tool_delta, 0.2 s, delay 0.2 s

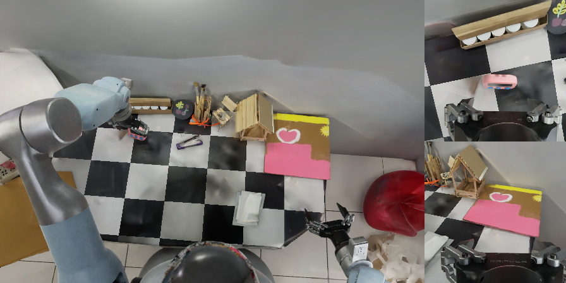R 362 1108 185, -14 61 78, 98 0 17, 104. L -261 1153 446, 0 100 0, 96 0 -28, 93. Camera 1233, 2 94 34, 100 -2 0

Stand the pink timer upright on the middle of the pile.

L521498527500500500500
